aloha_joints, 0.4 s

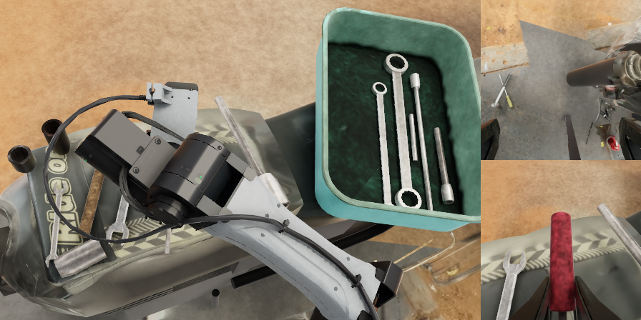R joints 46 115 135 -84 41 50, 375 -72 186, 71 -21 -67, -25 -97 3, 20. L joints 13 78 98 -83 5 13, 280 358 168, 46 1 -89, -1 -100 -1, 98. Camera 60 -7 752, 42 -24 -88, -26 -96 13
[0.224, 1.360, 1.714, -1.453, 0.095, 0.219, 1.00, 0.809, 2.002, 2.354, -1.458, 0.713, 0.877, 0.21]

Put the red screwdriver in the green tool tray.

[0.224, 1.360, 1.714, -1.453, 0.095, 0.219, 1.00, 0.774, 1.959, 2.382, -1.469, 0.708, 0.829, 0.00]
